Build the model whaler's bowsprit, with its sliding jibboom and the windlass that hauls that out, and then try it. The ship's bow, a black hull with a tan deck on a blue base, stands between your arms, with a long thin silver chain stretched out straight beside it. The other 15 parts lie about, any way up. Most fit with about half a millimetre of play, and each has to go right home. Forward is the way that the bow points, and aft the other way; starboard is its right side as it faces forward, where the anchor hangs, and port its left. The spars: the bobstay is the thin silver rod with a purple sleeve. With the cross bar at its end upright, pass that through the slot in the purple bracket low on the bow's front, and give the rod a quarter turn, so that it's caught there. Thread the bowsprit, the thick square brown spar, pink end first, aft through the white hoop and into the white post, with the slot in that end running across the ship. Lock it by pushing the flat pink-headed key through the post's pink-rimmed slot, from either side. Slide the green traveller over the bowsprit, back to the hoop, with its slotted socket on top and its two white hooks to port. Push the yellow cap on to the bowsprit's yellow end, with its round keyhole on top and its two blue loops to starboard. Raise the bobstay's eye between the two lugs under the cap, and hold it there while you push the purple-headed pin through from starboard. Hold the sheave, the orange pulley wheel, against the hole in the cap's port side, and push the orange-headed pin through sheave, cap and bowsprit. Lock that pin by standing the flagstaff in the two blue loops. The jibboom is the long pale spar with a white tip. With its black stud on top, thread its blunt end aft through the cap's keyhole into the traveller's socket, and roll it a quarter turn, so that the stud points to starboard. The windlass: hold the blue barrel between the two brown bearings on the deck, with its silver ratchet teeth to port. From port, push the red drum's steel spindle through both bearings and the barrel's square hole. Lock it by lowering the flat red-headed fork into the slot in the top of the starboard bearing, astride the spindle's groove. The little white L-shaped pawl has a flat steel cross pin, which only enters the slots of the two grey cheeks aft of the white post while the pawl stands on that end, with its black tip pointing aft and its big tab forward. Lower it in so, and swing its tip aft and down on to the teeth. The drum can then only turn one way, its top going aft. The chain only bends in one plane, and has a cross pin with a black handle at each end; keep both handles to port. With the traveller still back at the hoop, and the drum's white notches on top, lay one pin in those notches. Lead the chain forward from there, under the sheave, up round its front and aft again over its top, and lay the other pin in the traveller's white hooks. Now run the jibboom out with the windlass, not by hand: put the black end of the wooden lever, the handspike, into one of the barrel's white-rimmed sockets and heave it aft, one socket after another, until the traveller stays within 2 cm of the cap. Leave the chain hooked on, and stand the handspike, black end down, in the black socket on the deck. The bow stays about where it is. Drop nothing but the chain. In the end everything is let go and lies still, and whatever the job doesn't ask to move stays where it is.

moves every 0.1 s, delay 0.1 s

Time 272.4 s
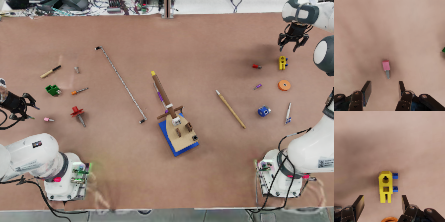C570 R671741429510596473598486487063e643625340 L333739327523597493525501597046e369591266

L489508500500493499500
L490508500500494500500
L493506501500496500500
L495504501
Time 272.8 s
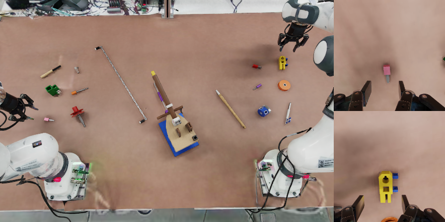C570 R671741429510596473598486487063e643625340 L330741327524597495519500598046e368591267

L497503501
L498502501
L498502501
L498502500
L498502500
L499502500
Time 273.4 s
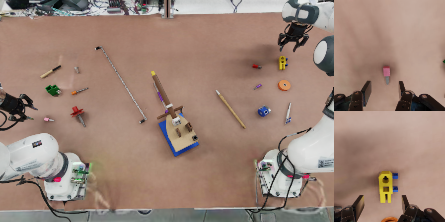C570 R671741429510596473598486487063e643625340 L330741327524597496518500598046e368591268

hold
hold
hold
hold
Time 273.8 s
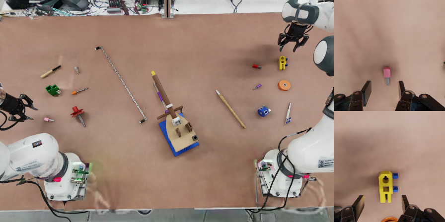C570 R671741429510596473598486487063e643625340 L330742327524597495517500599046e367591269

hold
L504514500500499500500
L506526499500498499500
L508533498
L510536496498500499500
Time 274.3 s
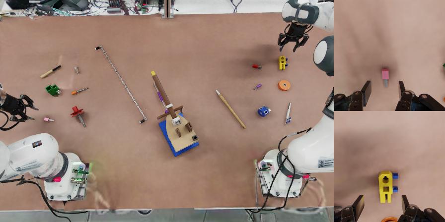C570 R671741429510596473598486487063e643625340 L330745327525597497514499599046e366592272

L511532496
L510526498499501500500
L508516500
L507511501
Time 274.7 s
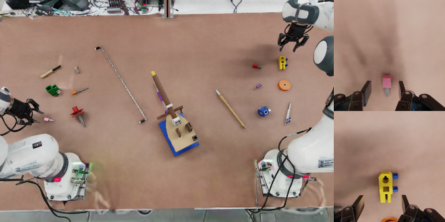C570 R671741429510596473598486487063e643625340 L331754326525597496512501599046e362594281

L507509502
L507509502
L507507502
L507508502
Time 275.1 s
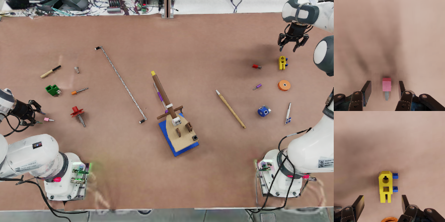C570 R671741429510596473598486487063e643625340 L332757326525597497512500599046e361595285

L507509502
L506508502
L506508502
L505506502
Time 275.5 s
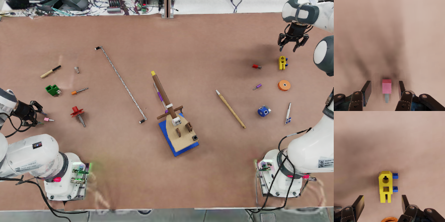C570 R671741429510596473598486487063e643625340 L333759326525597497512500599046e360595287

L505504503
L505502503
L505501503
L505500503
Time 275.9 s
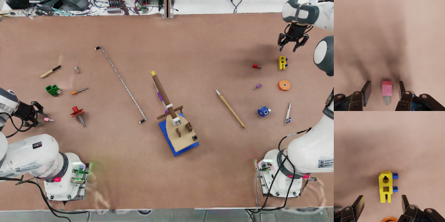C570 R671741429510596473598486487063e643625340 L333760326525597496512501599046e360596289

L504500502
L503500501
hold
hold
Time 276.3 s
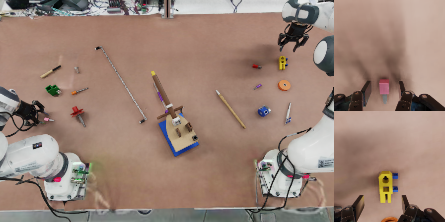C570 R671741429510596473598486487063e643625340 L334760327525597496514500599046e360596289

hold
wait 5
L500500499500500500460
L500500499500500500460
L500500499500500500460
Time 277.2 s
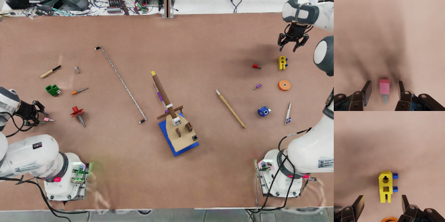C570 R671741429510596473598486487063e643625340 L334760326525597496514500599037e360596289

L500500500500500500472
L500500500500500500485
L500500500500500500485
L500500500500500500485
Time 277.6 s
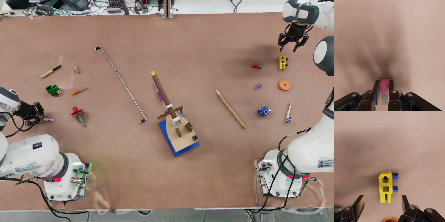C570 R671741429510596473598486487063e643625340 L334760326525597496514500599015e360596288

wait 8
L500481500500502500490
L500462500500503500490
L503439500500509499490
L507419500502514498490
L507430500503510498490
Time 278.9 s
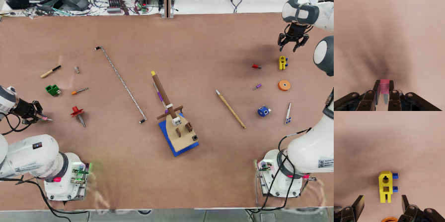C570 R671741429510596473598486487063e643625340 L334754326525597492522502597015e363594282

L507426497503512499490
L508426492501515500490
L509421489499518501490
L508415491500520502490
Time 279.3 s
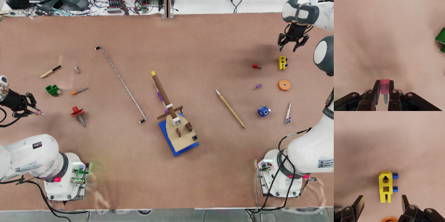C570 R671741429510596473598486487063e643625340 L337734328527596491537498593015e371591262

L509412492500521502490
L511412491500522503490
L518416490499522503490
L524420490498523504490
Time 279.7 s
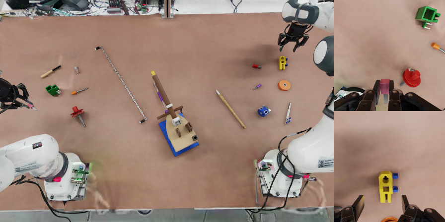C570 R671741429510596473598486487063e643625340 L343711328526596487556496583015e379593245

L535428490498523505490
L541434489498523505490
L542449489498520505490
L541461489498517504490
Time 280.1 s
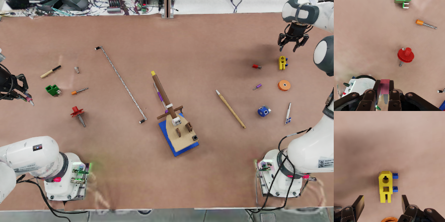C570 R671741429510596473598486487063e643625340 L355691328521596481574497567015e383597234

L540469490499515503490
L528477490499510502490
L529481491499509502490
L532483491499510502490
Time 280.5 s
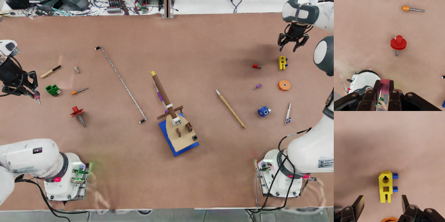C570 R671741429510596473598486487063e643625340 L369684328516596477585499553015e383599230

L539483490499511502490
L531484491499509503490
L532485491499509503490
L533486491499509503490
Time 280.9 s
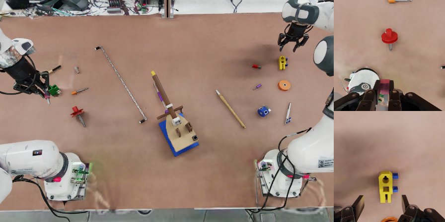C570 R671741429510596473598486487063e643625340 L380683328513596475590499543015e382599229

L539487491499510503490
L530487491499507503490
L531488492499508503490
L533488493499508503490
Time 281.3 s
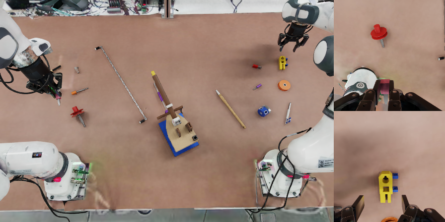C570 R671741429510596473598486487063e643625340 L392683328509596474595499532015e381599228

L539489494499509504490
L530489496499507504490
L532490497498507504490
L535491500498507504490
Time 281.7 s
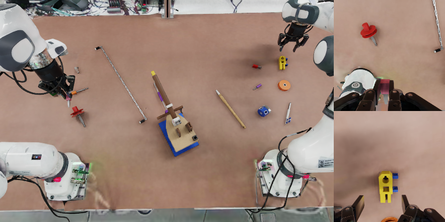C570 R671741429510596473598486487063e643625340 L403682326505597474598500520015e380599228

L539492501498508504490
L533493502498506504490
L530493503498505503490
L526493504498503503490
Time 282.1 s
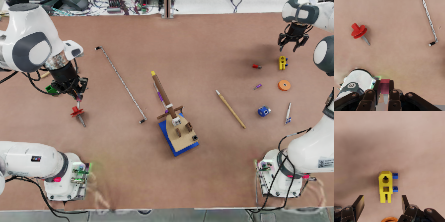C570 R671741429510596473598486487063e643625340 L414682325501596473600502509015e380598231

L523493505499502503490
L520493505499502503490
L517493504499501503490
L514493504
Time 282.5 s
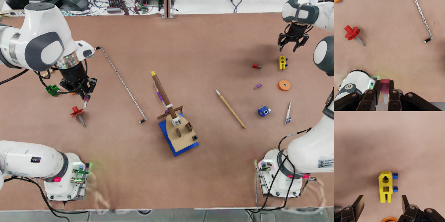C570 R671741429510596473598486487063e643625340 L422682326498596473600503502015e380596235

L511493504500499502490
L510493504500499502490
L510493503500499503490
L510493503500499503490
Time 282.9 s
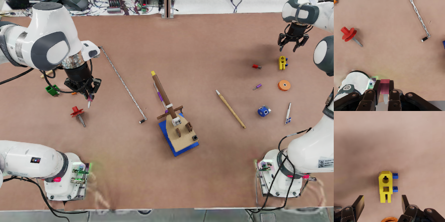C570 R671741429510596473598486487063e643625340 L425682326497596473600503500015e380595237

L508494504
L505494504500498502490
L503494504500497502490
L501493504500497502490
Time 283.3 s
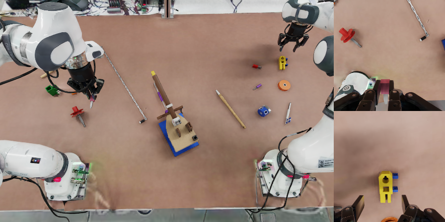C570 R671741429510596473598486487063e643625340 L427682326496596473600503498015e380595238

L501493504500497502490
L501493504500497502490
L500494503499497502490
L498496501499498502490
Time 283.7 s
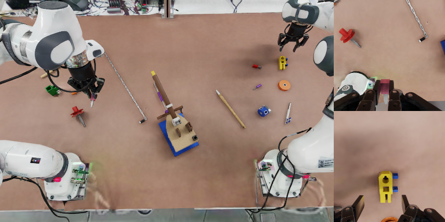C570 R671741429510596473598486487063e643625340 L428681327497596473600503499015e380595239

L497497500
L495498499
L495499499
L494499500
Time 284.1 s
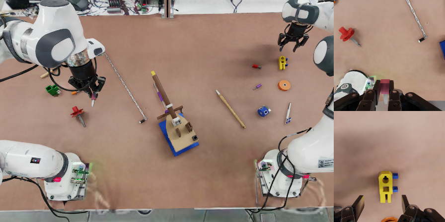C570 R671741429510596473598486487063e643625340 L428680327497596472600504501015e381594240

L496499500
L497500500
hold
L514500499500504501490
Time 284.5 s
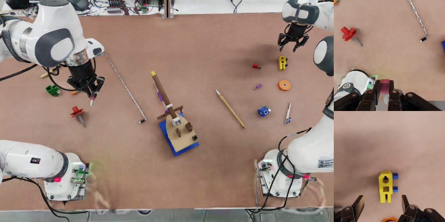C570 R671741429510596473598486487063e643625340 L427680327496596472600505501015e380594241

L529500499500508501490
L543500499500511502490
L538502501500510502490
L541503503500510502490
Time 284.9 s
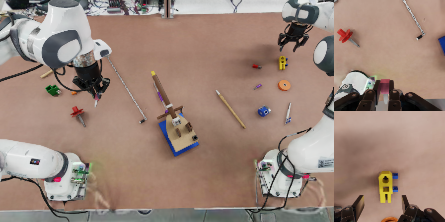C570 R671741429510596473598486487063e643625340 L435679325492596473600506492015e381593244

L543503505500511501490
L548503505501512501490
L540503505501509501490
L543503505501509501490
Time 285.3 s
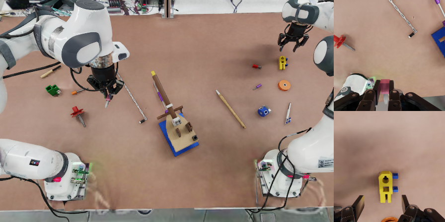C570 R671741429510596473598486487063e643625340 L445679325488596473598508483015e383592251

L545503505501510501490
L550503505501512500490
L542503505501509500490
L544503504501509500490
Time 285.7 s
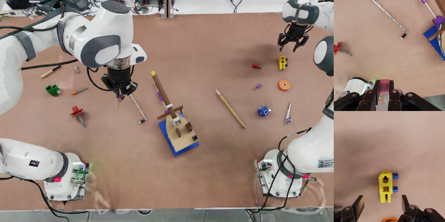C570 R671741429510596473598486487063e643625340 L457679326483595476596510473015e386591260

L546503504501510500490
L552502504501511500490
L544502502500509499490
L546502501499509499490
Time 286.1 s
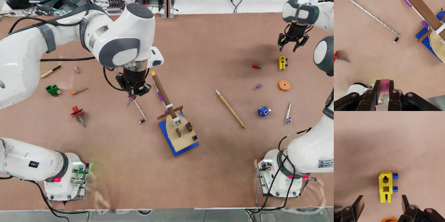C570 R671741429510596473598486487063e643625340 L468680327479596479592513463015e390592270

L547501502499510500490
L551500501500511501490
L543499499499509500490
L545500497498509500490
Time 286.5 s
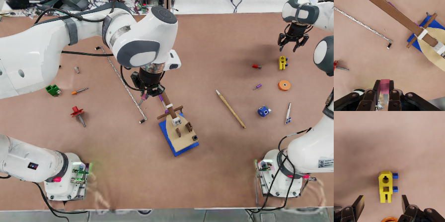C570 R671741429510596473598486487063e643625340 L480680328476596483588514455015e395595281

L545500498498510500490
L549500498499511501490
L542499497499508500490
L545501496498508500490
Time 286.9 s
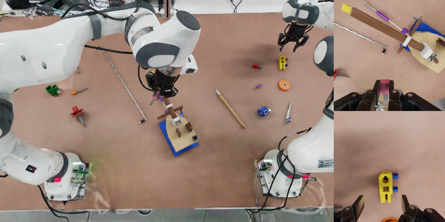C570 R671741429510596473598486487063e643625340 L494682328472595488582517445015e404601293

L546503497498509500490
L550504498499510500490
L541502497498508499490
L542507497498508500490
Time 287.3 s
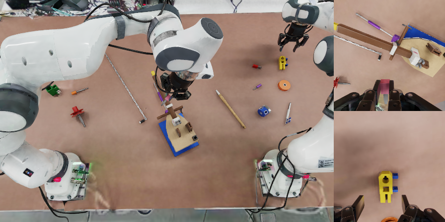C570 R671741429510596473598486487063e643625340 L504684328470595491577519439015e413608299

L541511499498509500490
L545514500499510500490
L537510499498509499490
L534516499498510499490
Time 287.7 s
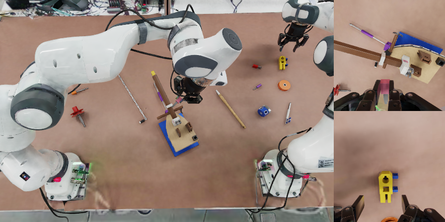C570 R671741429510596473598486487063e643625340 L515689328467594495572522434015e424618302

L531521501498511499490
L531525502498513499490
L525519501498511499490
L521523500498511499490
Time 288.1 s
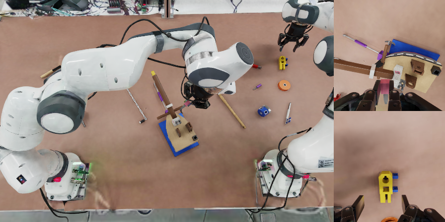C570 R671741429510596473598486487063e643625340 L523698328465594500566524429015e433627301

L517527501498511499490
L516532502498512498490
L515524503498511497490
L515527502498511497490
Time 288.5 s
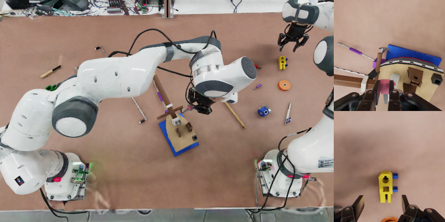C570 R671741429510596473598486487063e643625340 L527710328463593504559526423015e438634301

L515529502499512497490
L515530502500512497490
L513527501499511497490
L505520497499510498490
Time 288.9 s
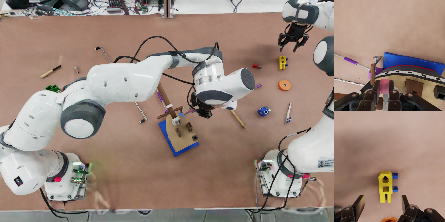C570 R671741429510596473598486487063e643625340 L530719328463593507553528420015e441638301

L498513496499509498490
L494506496499509497490
L492502497499508497490
L491496499499507497490
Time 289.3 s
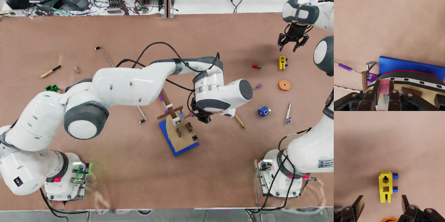C570 R671741429510596473598486487063e643625340 L530727326463592510549529418015e441639301

L489491499499506497490
L488488499499505497490
L487486498498505497490
L487486497498504497490
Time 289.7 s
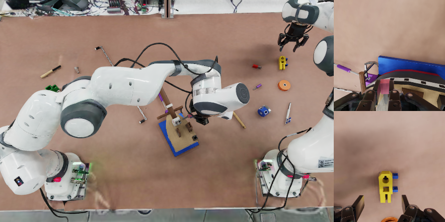C570 R671741429510596473598486487063e643625340 L529729326463592512547529417015e440637301

L488487496498504497490
L491488495497503497490
L494488495497503497490
L496489495497502497490
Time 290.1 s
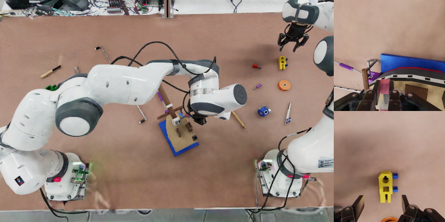C570 R671741429510596473598486487063e643625340 L526728326463592513545530416015e438634302

L497489495497502496490
L497489495497502496490
L495490496497502497490
L494494495497502499490
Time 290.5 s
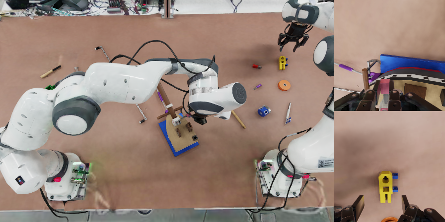C570 R671741429510596473598486487063e643625340 L527726326466593513546528416015e437633302

L494499494
L497504494
L500505495
L502504498
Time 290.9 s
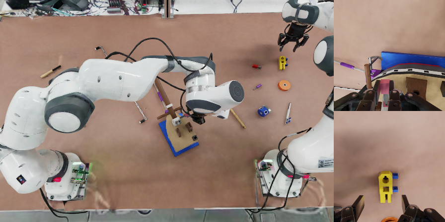C570 R671741429510596473598486487063e643625340 L525725325466593512545527415015e434630303

L503502500
L503501501
L503501502
L503501502
L503501502
L503501502
L503501501
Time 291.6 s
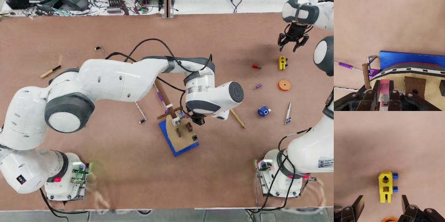C570 R671741429510596473598486487063e643625340 L525725325466593511544526414015e434630303

L502502500
L502502499
L501502499
L501501499
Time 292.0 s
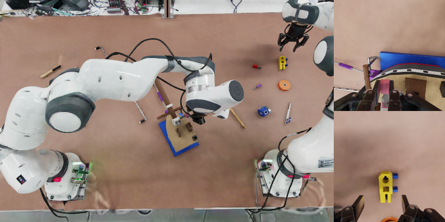C570 R671741429510596473598486487063e643625340 L525725325466594511545526414015e434630303

hold
hold
hold
hold
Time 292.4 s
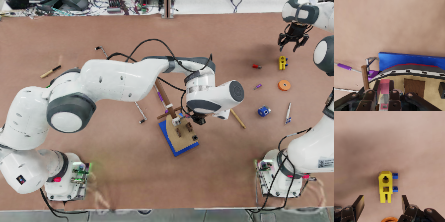C570 R671741429510596473598486487063e643625340 L526726325467594510545526414015e435631303

L498499501
L498499501
L498499500
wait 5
L499499501501500501490
L498499502
L497499501
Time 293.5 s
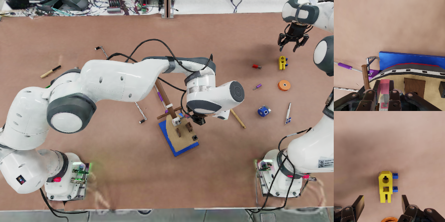C570 R671741429510596473598486487063e643625340 L525725325466593511544526414015e435631303

L496500500
L494500499
L492500498
L490500497
L489500497
L488499496
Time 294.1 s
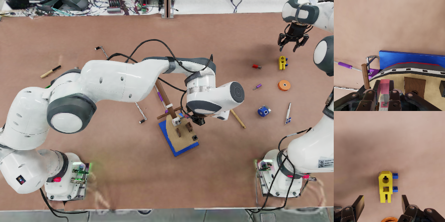C570 R671741429510596473598486487063e643625340 L525726324465593511544526414015e435630303

L487498496
L488498497
L489498497
L491498498
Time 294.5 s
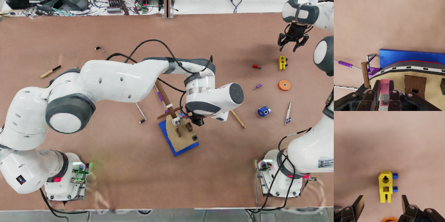C570 R671741429510596473598486487063e643625340 L523726324464593511543527414015e434630302

L492499498
L492499499
L493499498
L494500497
